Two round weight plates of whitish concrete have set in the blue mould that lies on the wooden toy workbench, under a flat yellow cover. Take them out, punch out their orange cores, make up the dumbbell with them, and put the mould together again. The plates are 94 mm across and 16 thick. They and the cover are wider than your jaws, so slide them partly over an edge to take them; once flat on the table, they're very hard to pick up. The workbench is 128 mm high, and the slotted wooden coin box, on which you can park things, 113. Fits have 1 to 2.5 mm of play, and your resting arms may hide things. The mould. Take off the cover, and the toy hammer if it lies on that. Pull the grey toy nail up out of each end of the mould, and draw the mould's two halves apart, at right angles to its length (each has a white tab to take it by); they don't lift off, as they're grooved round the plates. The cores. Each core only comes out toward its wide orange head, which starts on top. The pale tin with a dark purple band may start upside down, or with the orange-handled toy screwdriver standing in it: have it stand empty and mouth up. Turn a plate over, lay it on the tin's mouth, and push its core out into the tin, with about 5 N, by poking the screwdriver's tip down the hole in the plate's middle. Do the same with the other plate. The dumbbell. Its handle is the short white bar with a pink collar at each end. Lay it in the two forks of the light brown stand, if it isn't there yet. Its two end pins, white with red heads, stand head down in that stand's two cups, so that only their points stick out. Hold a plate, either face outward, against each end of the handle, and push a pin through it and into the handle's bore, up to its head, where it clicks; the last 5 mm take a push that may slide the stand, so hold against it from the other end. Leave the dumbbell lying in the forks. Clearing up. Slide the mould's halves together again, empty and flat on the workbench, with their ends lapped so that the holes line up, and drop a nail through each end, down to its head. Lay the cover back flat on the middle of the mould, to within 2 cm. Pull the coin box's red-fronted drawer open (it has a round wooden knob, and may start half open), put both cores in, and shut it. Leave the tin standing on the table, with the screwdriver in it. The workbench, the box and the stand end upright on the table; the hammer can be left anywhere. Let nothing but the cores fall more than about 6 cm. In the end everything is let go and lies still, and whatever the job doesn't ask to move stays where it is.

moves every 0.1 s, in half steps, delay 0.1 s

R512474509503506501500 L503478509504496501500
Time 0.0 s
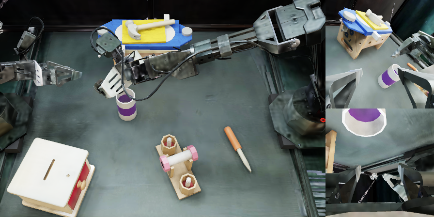C557 R466679391435567535447493415063 L448675396586530541449556566063

R521448518503512501500 L505460521511494500500
R539438533505516502490 L514450529511492500490
R549438544506518506490 L518454538511488502490
R555450548506520506495 L518460540510486503495
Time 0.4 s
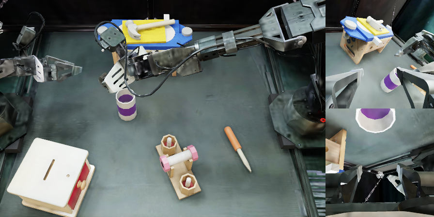C557 R472673395439567542440495420054 L449671400583530546445549568054

R560460557506522506500 L518468545511484507500
R564464562508522506500 L519472548510484509500
R564468562508520506500 L520472552510484509500
R564472562508520506500 L520474552510484511500
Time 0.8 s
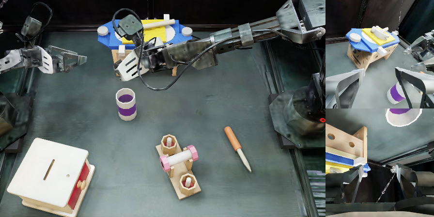C557 R483670403443564552431497428054 L451668407577533555436541565054

R564474562508522506500 L520474552510484511500
R564476562508522506500 L520478550508486512500
R566476562508522504500 L519478553508484512500
R567478563510522503500 L519478555508484512500
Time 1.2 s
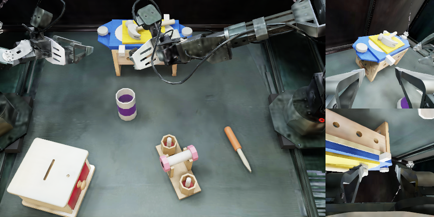C557 R494667413449561561422498437054 L454667416569537563427530562054

R567478563510522503500 L520476552508486512500
R565480560508522504500 L519478555507486513500
R566480562508522504500 L520478557507486513500
R565482560508522504500 L520480557507486513500
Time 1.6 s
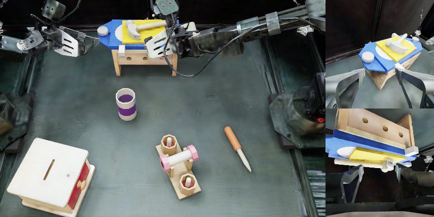C557 R505665423457558569415499447054 L457666424559541569420519557054

R568486561510522503500 L519482555505486513500
R568486561510522503500 L519486553503488516500
R567488559510520503500 L518486551503488514500
R562498555507520502500 L516492545502490512500
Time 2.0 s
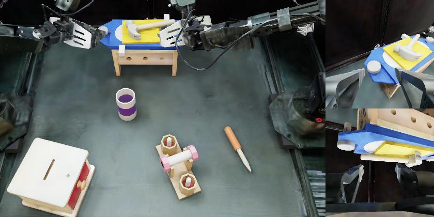C557 R516663432465554576409499458054 L459667433549547574415508552054

R556506550507518502500 L516494539501490508500
R544510542507516502500 L513496531503494508500
R537508534506514500500 L511490526501494504500
R528504526504510501500 L507488521
